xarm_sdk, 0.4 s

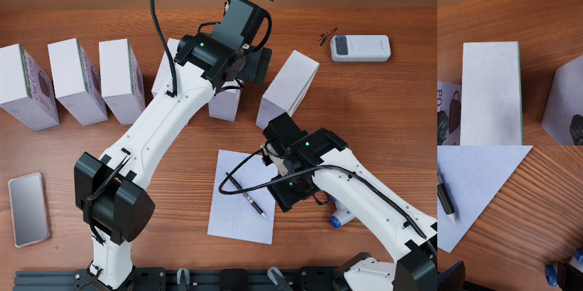R 190 -138 96, -8 -6 -100, 50 -86 1, 69. L 451 -11 229, 54 -17 -82, -30 -95 0, 94. Camera 33 26 911, 31 0 -95, -1 -100 -1
right.set_servo_cartesian([189.9, -138.3, 96.0, 179.4, 5.6, 30.1])
right.set_gripper_position(623)
left.set_servo_cartesian([451.1, -11.3, 229.2, 179.7, -34.5, -17.1])
left.set_gripper_position(844)

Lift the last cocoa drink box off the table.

right.set_servo_cartesian([213.8, -247.5, 106.6, 179.5, -8.0, 24.6])
right.set_gripper_position(631)
left.set_servo_cartesian([412.5, -115.0, 195.5, 179.9, -32.4, -33.7])
left.set_gripper_position(850)
